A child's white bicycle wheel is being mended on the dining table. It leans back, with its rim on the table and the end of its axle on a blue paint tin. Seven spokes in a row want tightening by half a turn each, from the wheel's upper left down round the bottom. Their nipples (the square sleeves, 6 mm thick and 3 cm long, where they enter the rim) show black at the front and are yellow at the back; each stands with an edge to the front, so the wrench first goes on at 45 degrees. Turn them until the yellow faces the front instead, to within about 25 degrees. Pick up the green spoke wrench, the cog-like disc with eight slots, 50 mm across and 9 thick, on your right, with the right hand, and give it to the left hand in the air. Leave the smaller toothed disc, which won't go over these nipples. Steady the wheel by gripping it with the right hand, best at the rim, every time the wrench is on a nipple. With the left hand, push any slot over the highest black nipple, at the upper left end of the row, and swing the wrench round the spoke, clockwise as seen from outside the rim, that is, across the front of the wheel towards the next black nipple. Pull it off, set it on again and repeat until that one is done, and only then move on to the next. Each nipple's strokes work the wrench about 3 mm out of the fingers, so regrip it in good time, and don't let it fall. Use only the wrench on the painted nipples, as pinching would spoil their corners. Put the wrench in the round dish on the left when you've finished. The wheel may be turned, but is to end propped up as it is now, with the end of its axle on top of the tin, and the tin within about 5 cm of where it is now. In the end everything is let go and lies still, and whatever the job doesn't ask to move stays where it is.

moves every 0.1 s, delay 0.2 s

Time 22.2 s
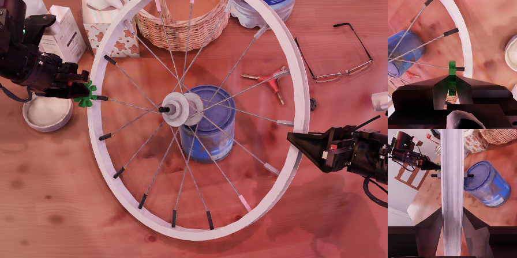C561 R530652335417533545447428455022 L446677369548585519416540536009

R503489516492488493490
R501490516492487493490
R500491515492487493490
R499494510494490494490
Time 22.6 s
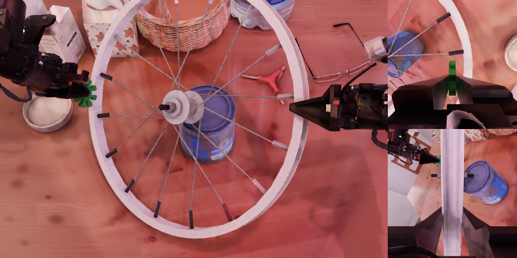C561 R531647344416545530446428456022 L446677369548585519416540536009

R499497504495492496490
R499498502496494497490
R499498502497495498490
R499499499498496499490
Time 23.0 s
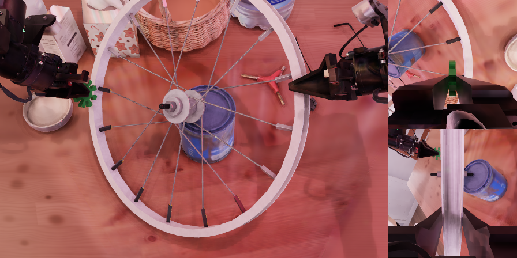C561 R531644349416552517446428455022 L446677369548585519416540536009

R499499499498496498490
R498498501498495498490
R498498501498496498490
R499500499499497499490
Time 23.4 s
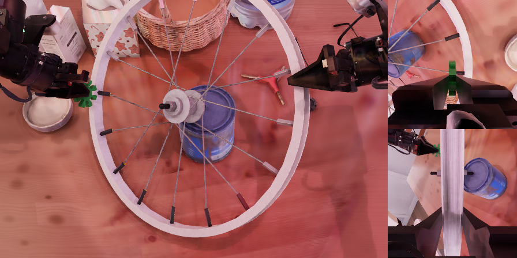C561 R531643351417555513446429456022 L446677369548585519416540536009

R499501497
R499501497
R499501498
R499501497
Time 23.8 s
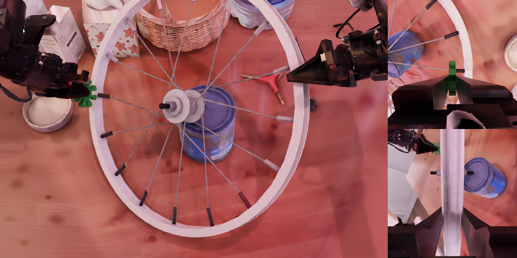C561 R530643351418556511446429456022 L446677369548585519416540536009

R499501498
hold
hold
hold
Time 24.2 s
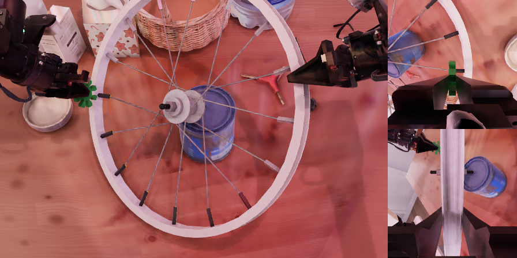C561 R530643351418556510446429455022 L446677369548585519416540536009

hold
hold
L503501508
L506504515500502500491
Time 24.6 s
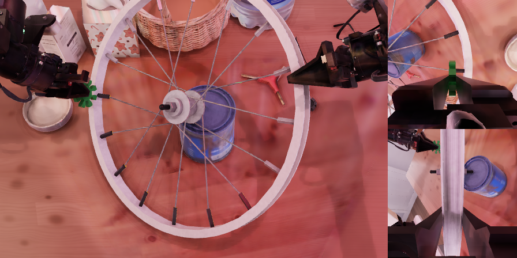C561 R531643351418556510446429455022 L446677369548585519416540536009

L510507518499503501491
L511509516499504502491
L508509507499502502491
L504509500
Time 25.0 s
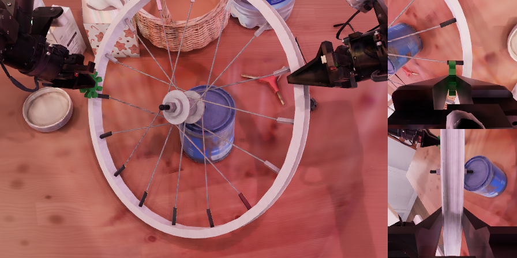C561 R530643351418556510446429455022 L449679376549585519416539538009

L502509498
L503508499
L504505500505498498491
L503502501509496497491
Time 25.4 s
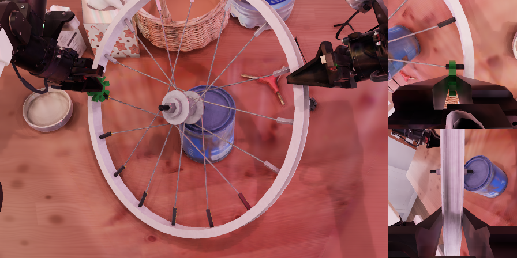C561 R530643351418556510446429455022 L450684376548586516417539539009

L502499501514494494491
L501498500517492492491
L501498501519491490491
L501498502519491490491
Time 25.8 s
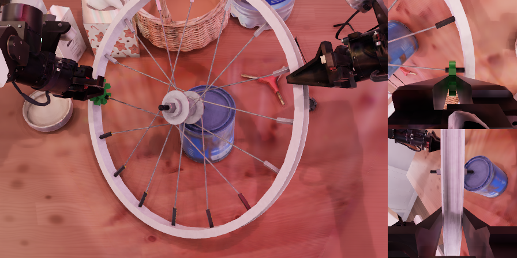C561 R530643351418556510446429455022 L450685375551581530416538540009

L501498501519491490491
L501499500519491491491
L501499500519491491491
L501499500519491490491
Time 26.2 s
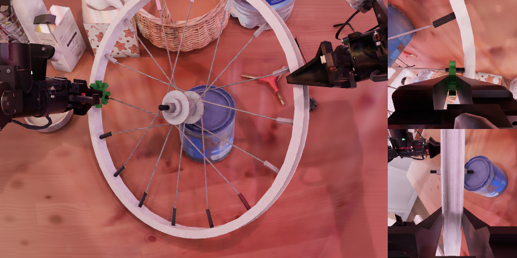C561 R530643351418556510446429455022 L450685374555564553417538540009

L500499500519490490491
L500499500519490491491
L499499501519490491491
L499499500519490490491
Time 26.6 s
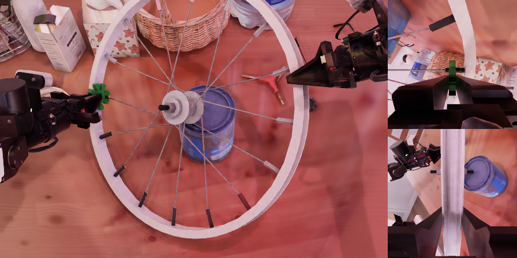C561 R530643351418556510446429455022 L450685374554542573417538540009

L497495500505496497491
L495491499491502504491
L494488497483507508491
L491484496482508509491
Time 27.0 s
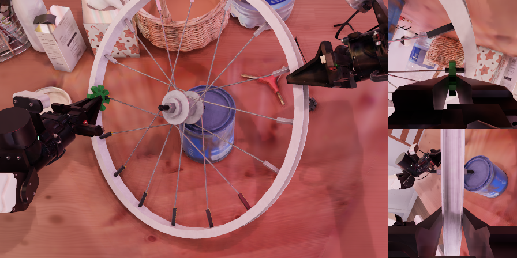C561 R530643351418556510446429455022 L450685373552529581417539540009

L493488496482508510491
L496495495482508510491
L500504493480509510491
L500506493480509509491
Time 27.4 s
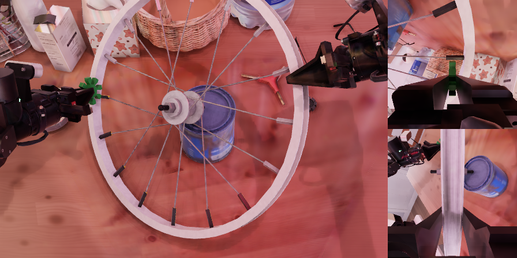C561 R530643351418556510446429455022 L447680373555550567416538539009

L501506494480509509491
L501506494480509510491
L501507494480509510491
L501507493479509510491
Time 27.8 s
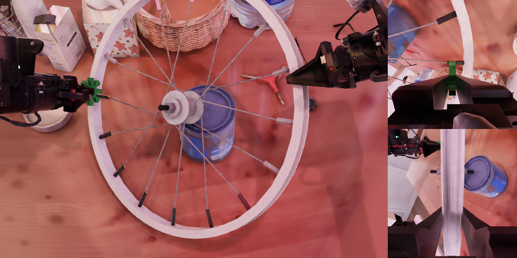C561 R530643351418556510446429455022 L448680373555570546417539540009

L501507493479509510491
L502507492479509510491
L501506491486506507491
L499505490492503504491
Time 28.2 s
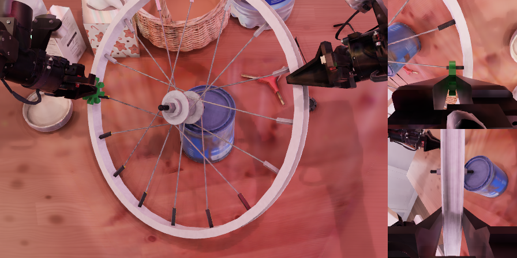C561 R530643351418556510446429455022 L448681374550584522417539540009

L499503493496501502491
L500502497
hold
hold
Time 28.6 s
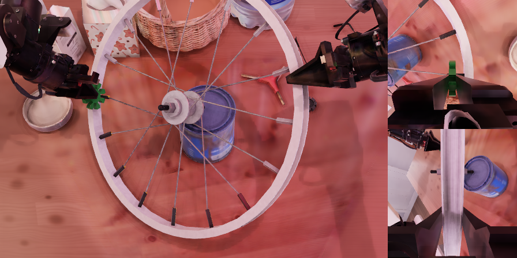C561 R530643351418556510446429455022 L448683372547587512417539539009

hold
L502503501
L504507503
L504508504507496497491
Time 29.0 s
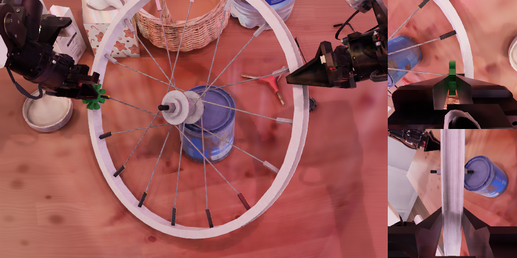C561 R530643351418556510446429455022 L448683372546588512417539539009

L503506504514493494491
L501501502518491492491
L501500502519491491491
L501500502519491490491
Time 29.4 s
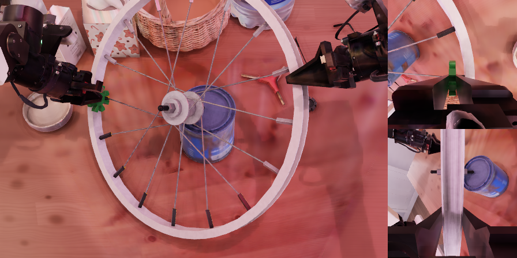C561 R530643351417556509447429455022 L450686372549584524417538540009

L501499502519491490491
L501499502519490490491
L500499502519490490491
L501499502519491490491
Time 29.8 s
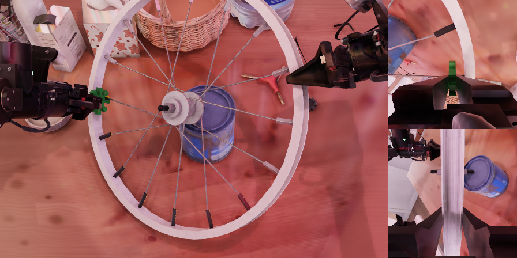C561 R530643351417556509447429455022 L450686372554569548416537540009

L501499502519491490491
L501500501519491490491
L500499501519490490491
L500499502519490490491
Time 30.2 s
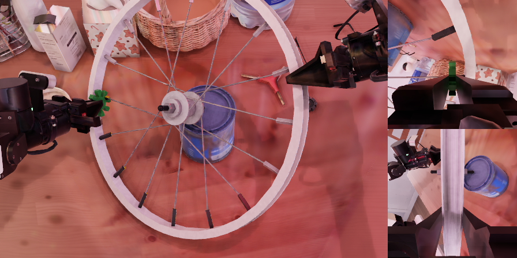C561 R530643351417556509447429455022 L450687371554549568416537540009

L500499501520490490491
L497498498506496497491
L494496495492502503491
L492495489483507507491
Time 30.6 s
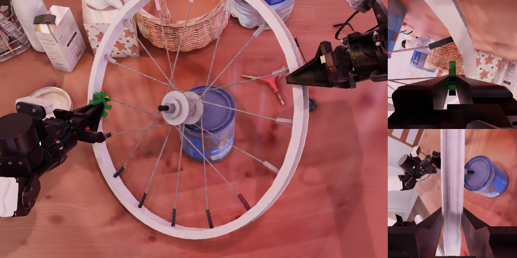C561 R530643351417556509447428455022 L450688371551527582416537540009

L490494485482508509491
L492490491482508509491
L495487498482509509491
L498486504482509508491
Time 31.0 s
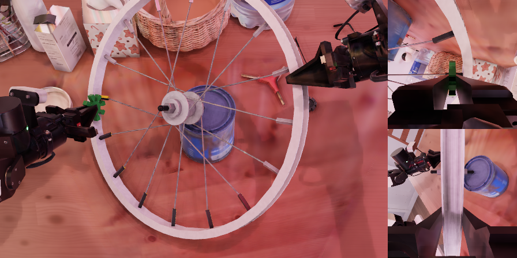C561 R530643351417556509447429455022 L448686369553545571416538538009

L499487507482509508491
L502495507482508507491
L503499505484507507491
L503501503487506506491
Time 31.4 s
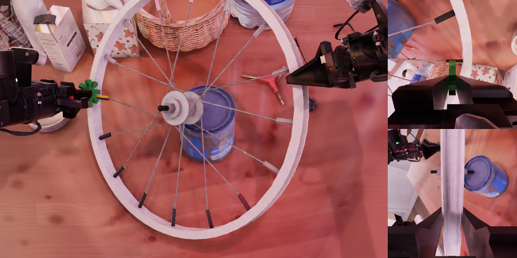C561 R530643351417556509447429455022 L447680372554564554416538539009

L501501501493503504491
L502501501493503503491
L503500504491504504491
L503501505489505505491
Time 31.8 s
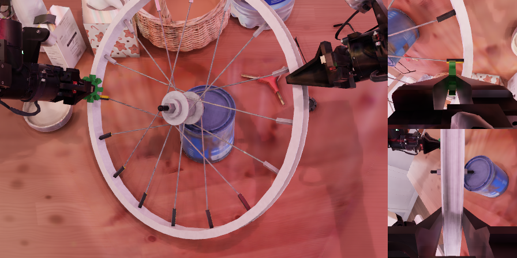C561 R530643351417556509447429455022 L448679374553575540416538539009

L502503500492503504491
L502504498489504505491
L502504501486506507491
L501505498489505505491
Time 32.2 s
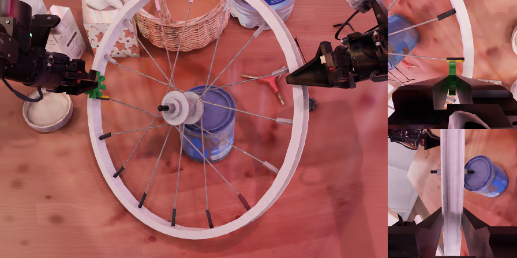C561 R530643351417556509447429455022 L449679376551581529416538539009

L500506491493503503491
L499500496
L500498500
hold
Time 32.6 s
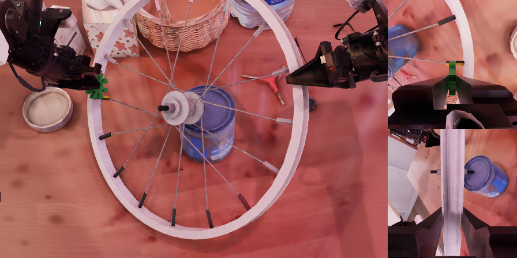C561 R530643351417556509447429455022 L449681376548586517416538539009

hold
hold
hold
hold
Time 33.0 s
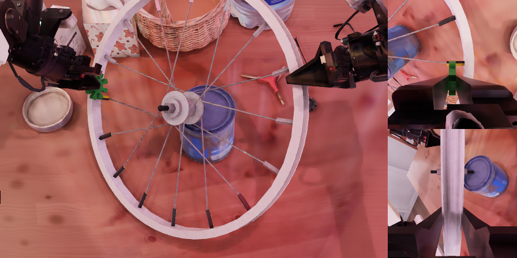C561 R530643351417556509447429455022 L449681376547586517416538539009

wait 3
L501504498
L503510497500499499491
L503510498504497498491
L502506499507496496491
L501500500513493493491
L500498500517492491491
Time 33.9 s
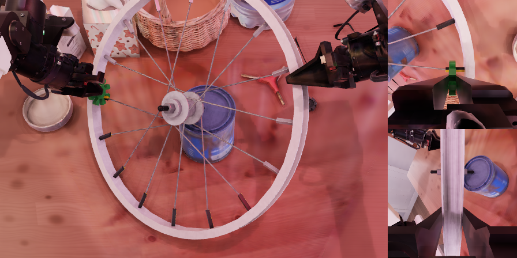C561 R530643351417556509447429455022 L450684375548585521416537540009

L500498500518491490491
L500498501518491489491
L500498501519491489491
L500498500519491489491
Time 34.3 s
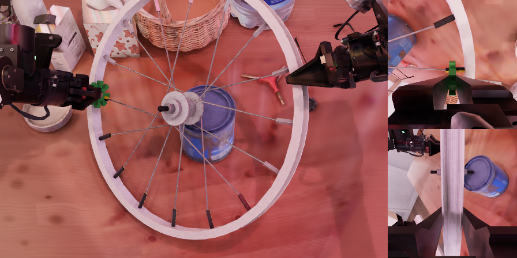C561 R530643351417556509447429455022 L450684374552574543416536540009

L500499500519491489491
L500499500518492489491
L500499500519492489491
L500499499519491490491
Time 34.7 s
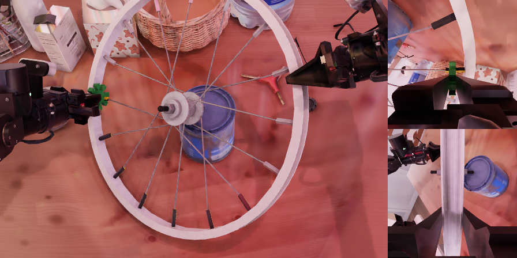C561 R530643351417556509447429455022 L450685373554555564416537539009

L500499499519491490491
L500499500519491490491
L498495499506498496491
L495491499492503503491
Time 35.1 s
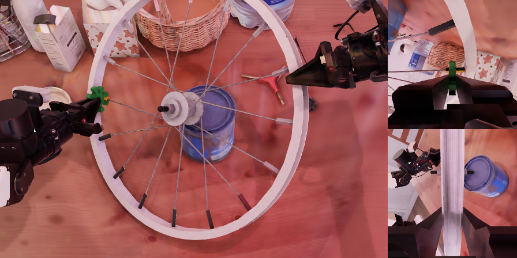C561 R530643351417556509447429455022 L449685372551531580416537539009

L493487497483507507491
L491485496482508509491
L492490496482509509491
L497501494480509509491
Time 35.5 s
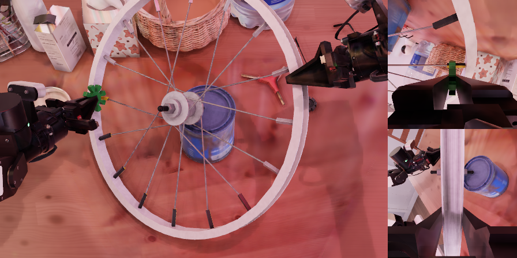C561 R530643351417556509447429455022 L448682372553540575416538538009

L500508492478509509491
L501509493479509509491
L501509494479510509491
L500509494479509509491
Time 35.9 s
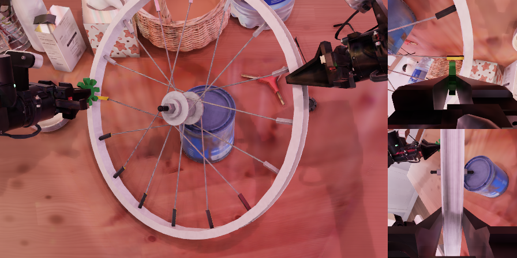C561 R530643351417556509447429455022 L447679372554561558416538539009

L501509494479509509491
L501510494479509509491
L502510494478509509491
L501510493478509510491
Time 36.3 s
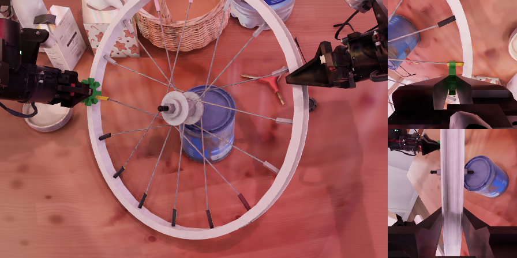C561 R530643351417556509447429455022 L447679372552578536416538540009

L501509491484506506491
L499507489491502503491
L499504494497500501491
L499502499
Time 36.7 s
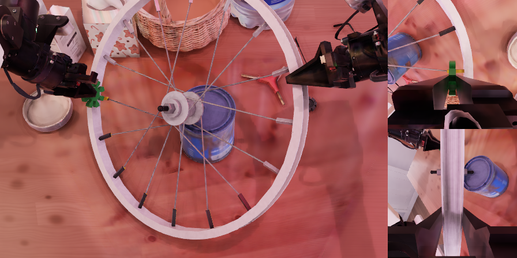C561 R530643351417556509447429455022 L448681371546587514416538540009

hold
hold
hold
hold
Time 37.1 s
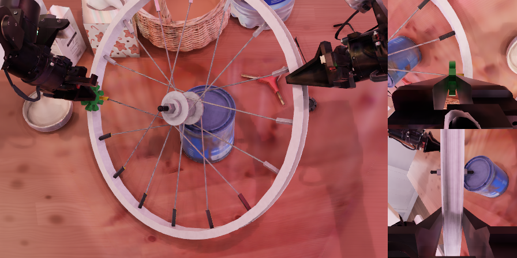C561 R530643351417556509447429455022 L448682371546588513416538539009

L502504501
L505508504
L506509504506497497491
L505510503512494494491
L502505503517492491491
L501502503518491490491
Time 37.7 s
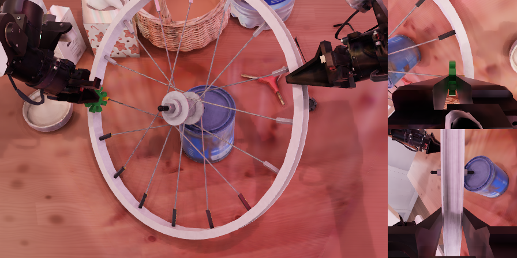C561 R530643351417556510447428455022 L449684371547586518416538540009

L501501503519490490491
L501501503519490491491
L501501503519491490491
L501501502519491490491
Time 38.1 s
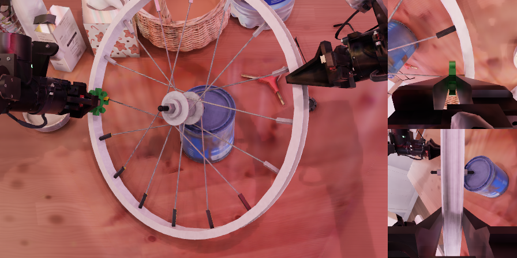C561 R530643351417556509447428455022 L449686371553574542416538539009

L501501502520491490491
L501501503520491491491
L501500503520491491491
L500500503520490491491
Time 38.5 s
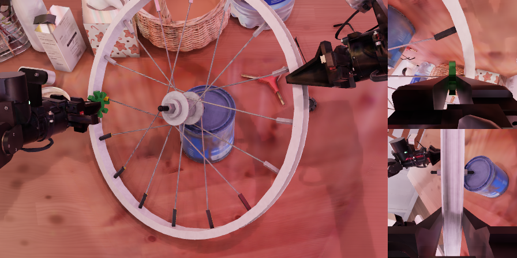C561 R530643351417555509447428455022 L450687370554555564416538539009

L500500503520490490491
L500499503521490490491
L497497500507495497491
L493495496493501504491
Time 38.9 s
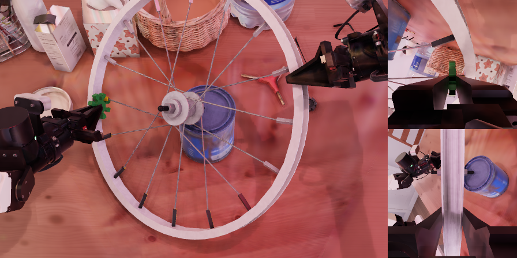C561 R530643351417556510447428455022 L450688370552531579417538540009

L492495490483506508491
L490495487482508509491
L493498490489506506491
L497503491487504503491
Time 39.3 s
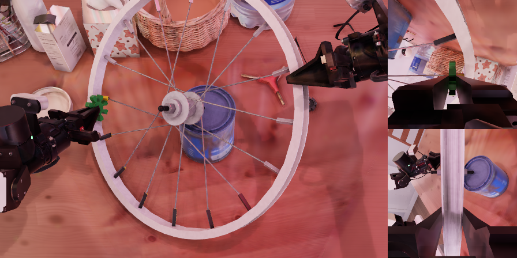C561 R530643351417556509447428455022 L448686368552540575416539538009

L499504492483503501491
L498500493480503500491
L498501491479503499491
L500505491478503499491
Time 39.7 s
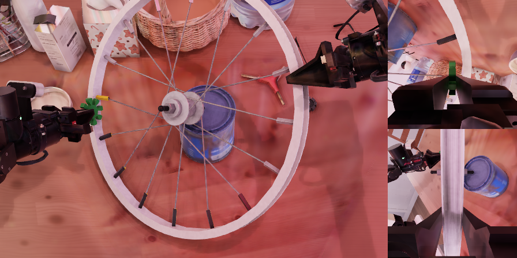C561 R530643351417556509447428455022 L447686366554555564416542534009

L501509491477503499491
L502510491477503499491
L503510492478503499491
L504510492478503499491
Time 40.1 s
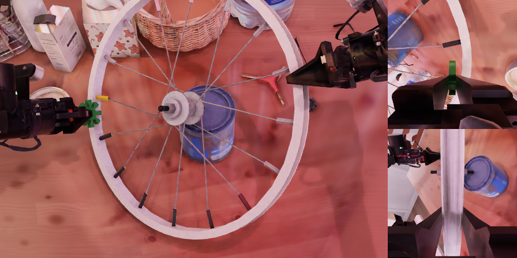C561 R530643351417556509447428455022 L446686364556569546417551524009

L505509492478503499491
L506508491477503499491
L506508490477503499491
L504507491485503499491
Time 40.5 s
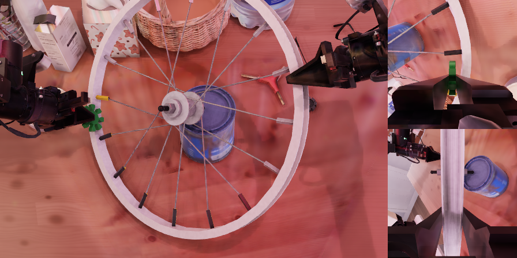C561 R530643351417556509447428455022 L447688363557578525418556512009

L502505492492502499491
L501502496
L501501499
L501502499
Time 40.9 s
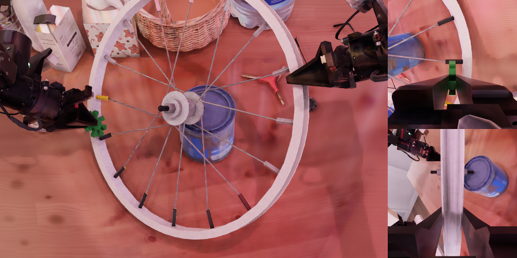C561 R530643351417556509447428455022 L448690361557581510418557505009

L502502499
hold
hold
hold
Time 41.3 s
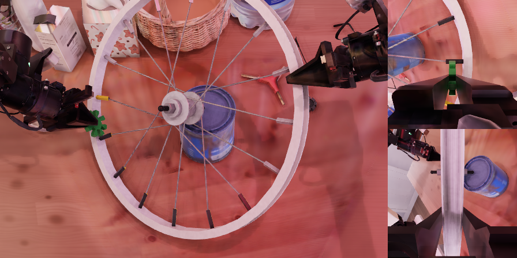C561 R530643351417556509447429455022 L448690361558581510418557505009

hold
L504505497
L508509495499501499491
L507507496506496499491
L505503497513491499491
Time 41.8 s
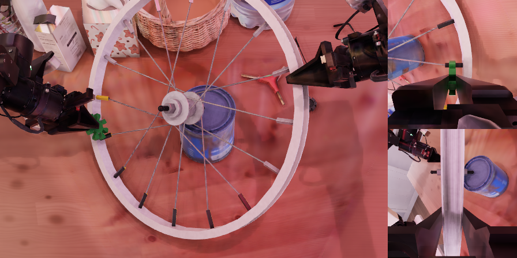C561 R530643351417556509447428455022 L449692360558581509419558505009

L502498500517487499491
L500497501517486499491
L500497501518485499491
L500497501519485499491
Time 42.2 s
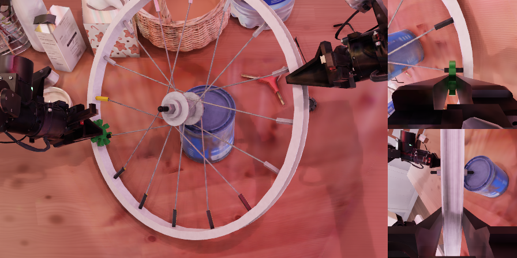C561 R530643351417556509447429455022 L450694358558577528419558506009

L500497501519485499491
L500497501519486499491
L500497501519486498491
L500497501519485498491
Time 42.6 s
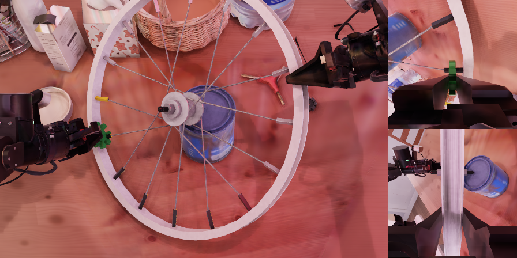C561 R530643351417556509447429455022 L450694357551567554419558506009

L500498500518485498491
L500498500518485498491
L500498500519485498491
L500498500520485498491
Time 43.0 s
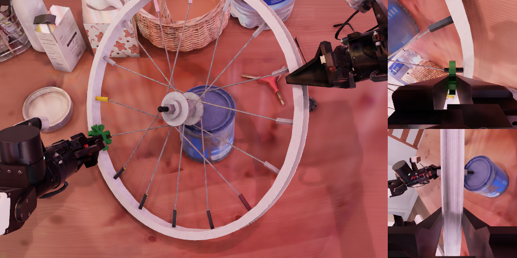C561 R530643351417556509447429455022 L450694356541551575418558506009

L497494499506495499491
L494490498492504500491
L493487496484511501491
L490486496483512502491
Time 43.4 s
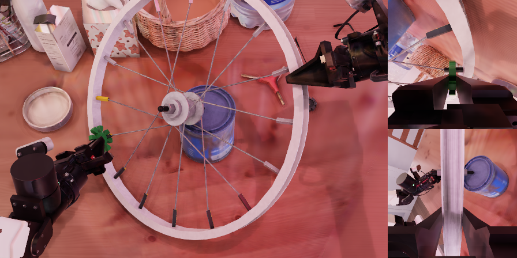C561 R530643351417556510447428455022 L451694356534540585419558505009

L491490496482512502491
L496497495481513502491
L499501495481513502491
L500502495482513502491
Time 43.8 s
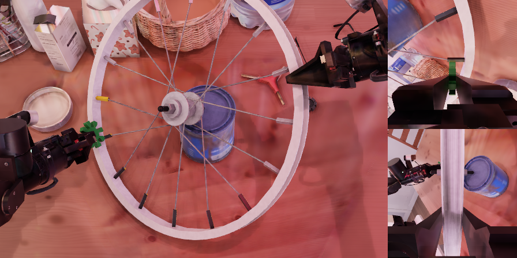C561 R530643351417556510447428455022 L448689355546557568419559505009

L500503496482513502491
L500503497482513502491
L501503497482513502491
L501503496482513502491
